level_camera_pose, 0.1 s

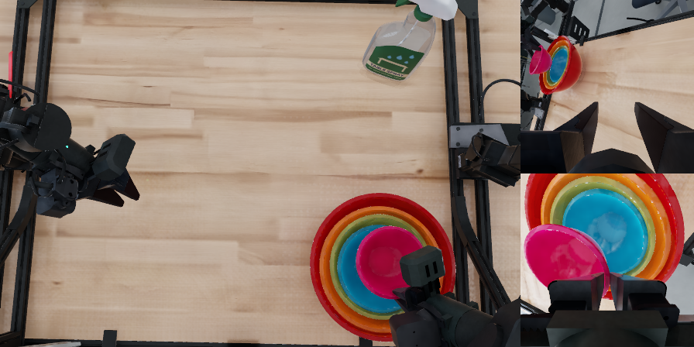R 231 759 -61, -37 90 24, 24 34 -91, 7. L -207 706 92, 62 65 -43, -77 62 -18, 36. Camera 929, 1 98 18, 100 -1 0
R558690235463590524524534409007 L448676273562565457423562482036

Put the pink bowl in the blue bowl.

R559691234464590523525533409000 L448676273562565457423561482036
